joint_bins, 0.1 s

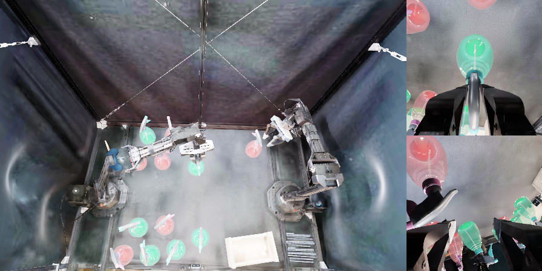R joints -85 -4 14 33 103 91, 246 -331 227, -40 49 -77, -91 -17 36, 46. L joints 23 27 -35 -11 99 -83, 143 13 206, -19 -2 -98, 24 -97 -2, 15. Camera -229 8 1245, 44 -2 -90, 2 -100 3

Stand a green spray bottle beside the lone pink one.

151 119 128 121 116 156 188 127 128 127 128 123 101 0
